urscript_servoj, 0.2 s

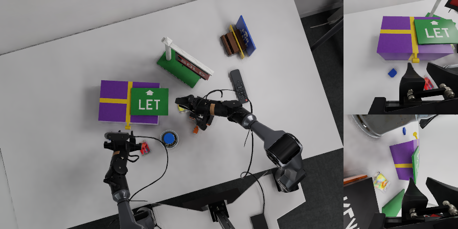R joints 25 111 -61 -62 -38 -41, 395 31 115, 43 81 -40, 30 29 91, 35. L joints 5 78 -39 -45 23 61, 336 270 114, 61 -21 -76, -32 -95 0, 41. Camera 223 105 1470, 10 -2 -99, -27 -96 -1
servoj([0.4417, 1.9441, -1.0703, -1.0851, -0.6716, -0.7235]) # right
rq_move(166) # right
servoj([0.0855, 1.3625, -0.6773, -0.7857, 0.3937, 1.0561]) # left
rq_move(151) # left

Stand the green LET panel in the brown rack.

servoj([0.4632, 1.9794, -1.1371, -1.1119, -0.6451, -0.7488]) # right
rq_move(162) # right
servoj([0.0848, 1.3600, -0.6756, -0.7670, 0.3983, 1.0415]) # left
rq_move(153) # left
